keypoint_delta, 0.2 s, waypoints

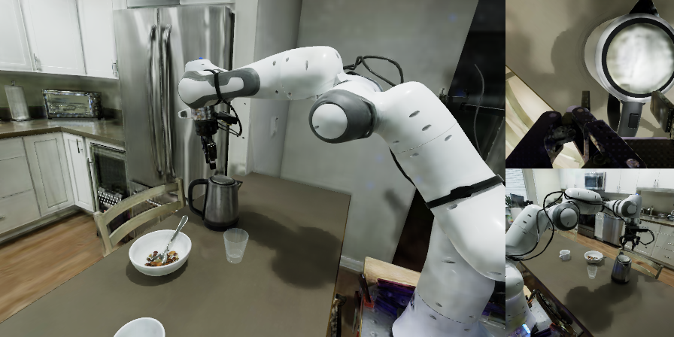R -128 302 849, 15 99 5, 36 -1 -93, 61. Camera 530, 3 34 94, 100 -8 0

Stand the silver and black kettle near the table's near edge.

R489499482493502501491502491
